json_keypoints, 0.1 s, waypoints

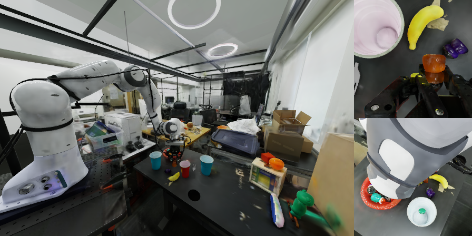R 552 6 56, -22 -27 -94, -74 67 -2, 32. Camera 175 -564 559, 57 80 -21, 81 -58 -1
{"arm": {"points": [578.5, 38.2, 168.9, 571.7, -11.2, 56.7, 533.2, 23.6, 55.7]}}

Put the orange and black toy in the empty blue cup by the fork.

{"arm": {"points": [579.2, 35.5, 256.4, 561.1, 3.1, 141.8, 547.8, 18.1, 141.5]}}
